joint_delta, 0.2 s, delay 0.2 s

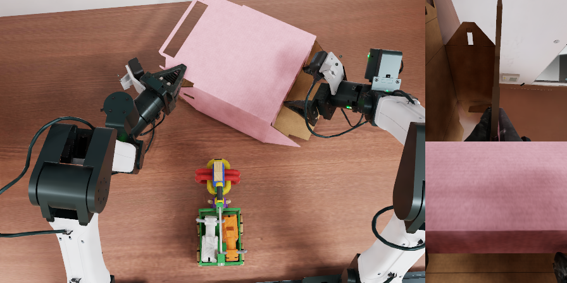R joints -12 112 61 -4 -56 -47, 435 -189 103, 47 75 -47, 83 -55 -4, 96. L joints -10 126 49 76 31 -90, 483 73 128, 75 -66 -2, 2 -1 100, 2. Camera 38 20 909, 33 -1 -94, -7 -100 -1

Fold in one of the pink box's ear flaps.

R412565600340446336501 L496498498496503499498
